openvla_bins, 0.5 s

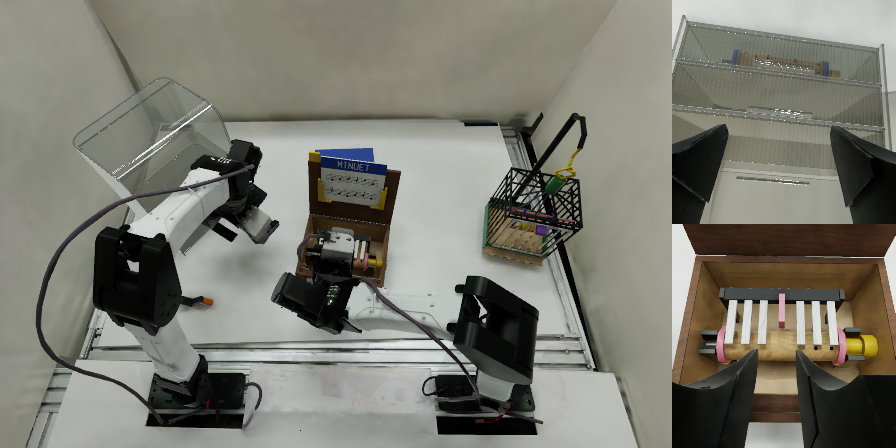R 1 76 826, 15 -63 76, 99 14 -8, 31. L -283 -48 887, -30 23 93, -50 79 -35, 87. Camera 882, -1 -50 -87

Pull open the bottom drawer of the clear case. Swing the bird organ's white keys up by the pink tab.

128 128 128 128 128 128 89 123 129 136 124 121 135 255
